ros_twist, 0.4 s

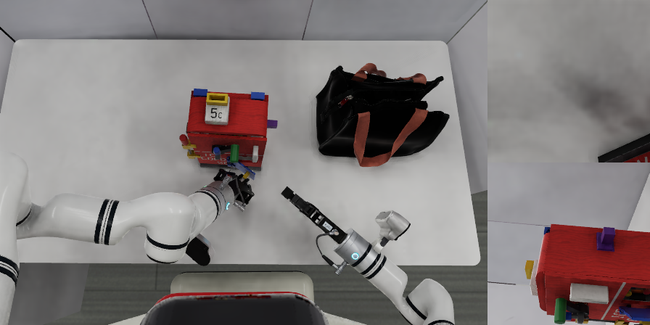R 270 -101 140, 66 75 1, 12 -10 -99, 17. L 310 -5 88, 39 -30 -87, 62 78 1, 8. Camera 147 -11 866, 25 0 -97, -1 -100 0

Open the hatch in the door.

right_twist: {linear: {x: 0.000, y: 0.000, z: 0.000}, angular: {x: 0.00, y: 0.00, z: 0.00}}
right_gripper: {position: 0.016}
left_twist: {linear: {x: -0.017, y: 0.036, z: 0.000}, angular: {x: -0.01, y: 0.00, z: -0.71}}
left_gripper: {position: 0.005}
